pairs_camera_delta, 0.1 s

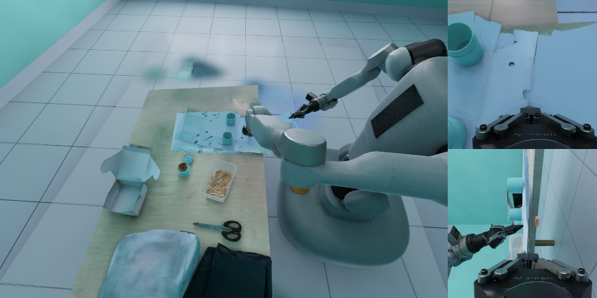R 374 -175 1157, -85 43 -29, 0 56 83, 2. L 136 -70 1081, 2 17 99, 100 5 -2, 0. Camera 877, 0 -56 -83

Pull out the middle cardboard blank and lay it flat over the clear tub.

R: position x=+23 y=+0 z=-1 rotation rx=-0.3 ry=+0.4 rz=+0.4 grip=-2 | L: position x=+0 y=+0 z=+0 rotation rx=+0.0 ry=+0.0 rz=+0.0
